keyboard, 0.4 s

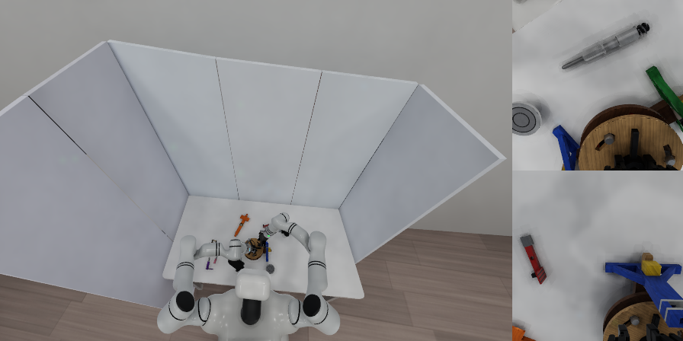R -1 1230 428, -34 94 -2, 5 0 -100, 28. L -47 1247 395, 20 93 29, -82 0 57, 27. Camera 1334, -1 77 63, 100 2 0

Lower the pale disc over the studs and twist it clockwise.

R> a4 f10 s1 e1 x7 L> x27
